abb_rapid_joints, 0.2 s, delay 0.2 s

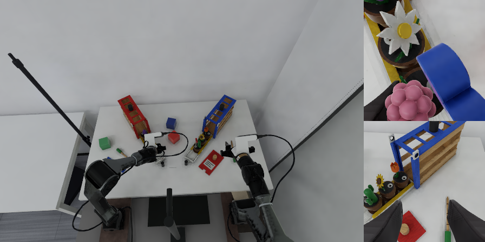R joints 6 43 -33 1 28 -1, 253 -270 227, 82 7 -56, 9 -100 0, 45. L joints -42 101 -50 52 30 -94, 334 123 48, 54 7 -84, 14 -99 1, 45. Camera -150 -37 1032, 56 -1 -83, -4 -100 -2
T_ROB_R: MoveAbsJ [5.8,43.5,-32.7,0.7,27.8,-0.6], vmax, fine, tool0;
T_ROB_R: g_MoveTo 44.8;
T_ROB_L: MoveAbsJ [-42.2,100.6,-50.3,51.8,29.7,-94.2], vmax, fine, tool0;
T_ROB_L: g_MoveTo 45.0;

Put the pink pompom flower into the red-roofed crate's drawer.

T_ROB_R: g_MoveTo 44.6;
T_ROB_L: MoveAbsJ [-41.9,100.3,-50.3,52.0,30.4,-94.5], vmax, fine, tool0;
T_ROB_L: g_MoveTo 41.7;
